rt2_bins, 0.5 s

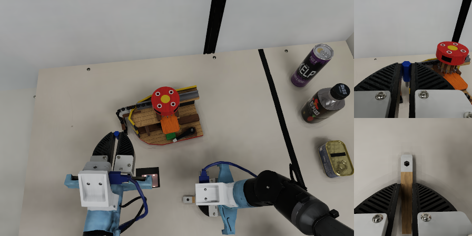R 166 -114 18, 5 48 -88, 99 -10 0, 14. L 295 71 208, 97 -12 -19, -13 -99 0, 11. Camera 121 -39 710, 38 -4 -92, -11 -99 0

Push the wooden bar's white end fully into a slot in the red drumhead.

0 146 126 169 128 127 110 255 128 128 128 128 128 128 255
